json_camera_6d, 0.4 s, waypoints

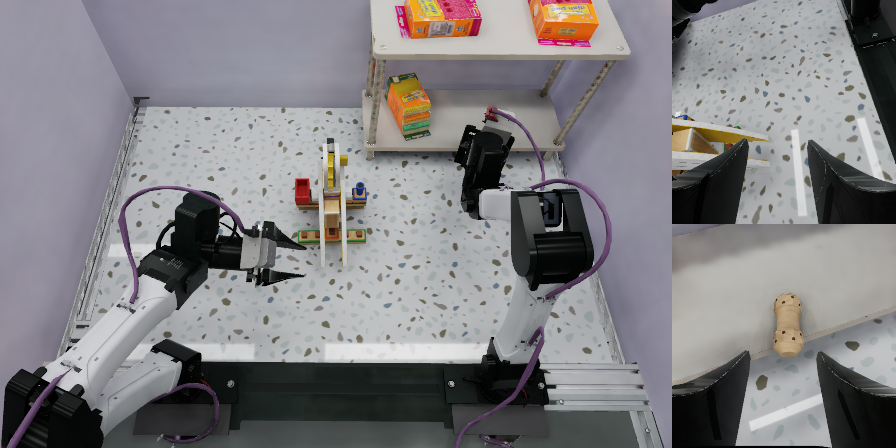R 346 -182 1093, 33 -67 67, 94 30 -16, 54. L -68 68 828, 98 10 20, -5 97 -24, 49. Camera 961, 1 -49 -87
{"right": {"position": [0.346, -0.182, 1.093], "rotation": [0.096, -0.682, -0.725, 0.940, 0.302, -0.159], "gripper": 0.054}, "left": {"position": [-0.068, 0.068, 0.828], "rotation": [0.214, -0.221, -0.952, -0.051, 0.970, -0.237], "gripper": 0.049}}

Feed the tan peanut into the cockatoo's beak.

{"right": {"position": [0.355, -0.188, 1.113], "rotation": [0.089, -0.684, -0.724, 0.939, 0.300, -0.168], "gripper": 0.055}, "left": {"position": [-0.068, 0.068, 0.828], "rotation": [0.214, -0.221, -0.952, -0.051, 0.970, -0.237], "gripper": 0.050}}
